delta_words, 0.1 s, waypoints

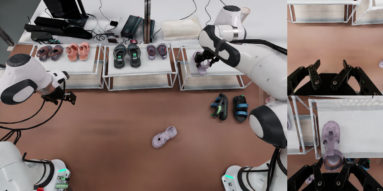R 363 760 592, -1 100 -5, 100 1 5, 75. L -422 760 342, 0 100 0, 100 0 1, 83. Camera 1012, 0 89 46, 100 0 0

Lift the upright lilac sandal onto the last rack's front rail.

R right 9 away 14 cw 1 tipright 1 close 40 L right 0 tipaway 0 open 1
